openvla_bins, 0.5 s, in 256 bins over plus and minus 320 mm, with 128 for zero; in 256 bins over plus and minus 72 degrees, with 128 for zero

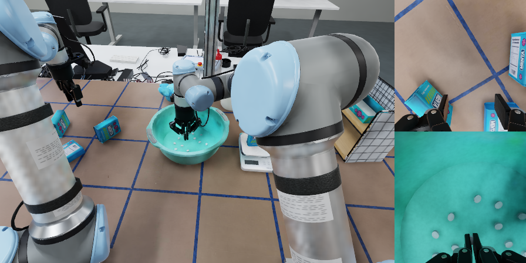R -48 22 926, -1 75 67, 97 -16 19, 7. L -499 -121 900, -2 74 67, 80 41 -44, 61. Camera 674, 1 -74 -67

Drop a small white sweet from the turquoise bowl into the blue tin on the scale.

178 107 103 128 134 133 0 128 128 128 128 128 128 177
